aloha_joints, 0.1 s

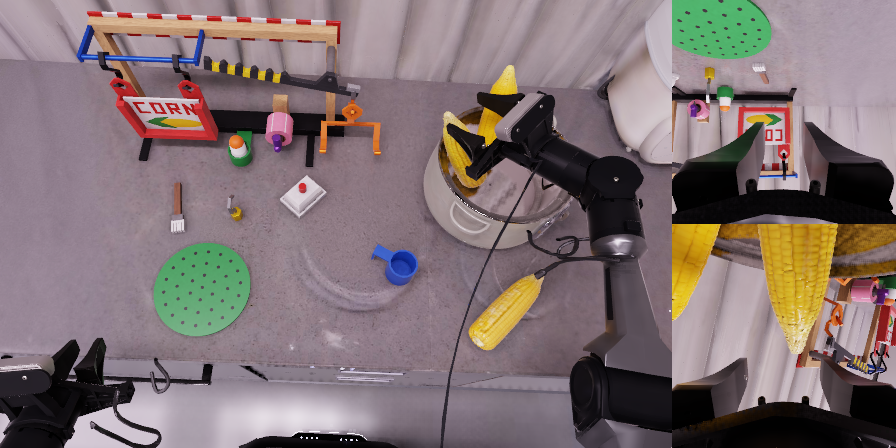R joints -8 119 -109 74 52 -97, 573 -209 229, 71 65 -28, -71 67 -23, 64. L joints 6 34 -36 -1 43 2, 207 323 174, 82 9 -57, -10 100 1, 28. Camera 139 0 772, 40 -1 -91, 3 -100 2
[0.111, 0.585, -0.637, -0.014, 0.759, 0.030, 0.33, -0.132, 2.079, -1.902, 1.290, 0.902, -1.689, 0.75]

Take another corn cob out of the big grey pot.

[0.111, 0.585, -0.637, -0.014, 0.759, 0.030, 0.34, -0.130, 2.092, -1.890, 1.291, 0.898, -1.704, 0.75]
